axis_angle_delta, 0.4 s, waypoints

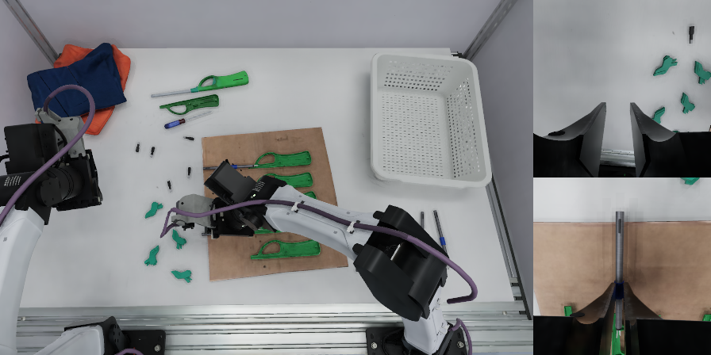R 241 73 35, -3 46 -89, 100 8 0, 9. L 277 347 151, 48 6 -88, 12 -99 0, 21. Camera 10 10 870, 39 -2 -92, -1 -100 1

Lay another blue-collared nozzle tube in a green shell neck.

right position: -0.1 -0.2 -0.5; rotation: -0.32 0.08 -0.95 1.1; gripper: 0.0
left rotation: 0.09 -1.00 0.01 0.1; gripper: 2.0
